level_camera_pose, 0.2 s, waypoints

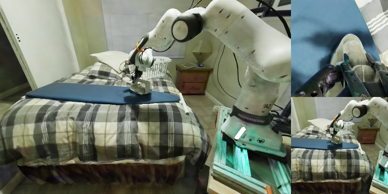R -99 365 1014, -35 90 26, 56 -2 83, 32. Camera 493, 0 46 89, 100 -1 0
R475591503465590526556498583032

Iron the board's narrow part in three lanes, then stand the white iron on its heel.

R479580500454583530554500584000
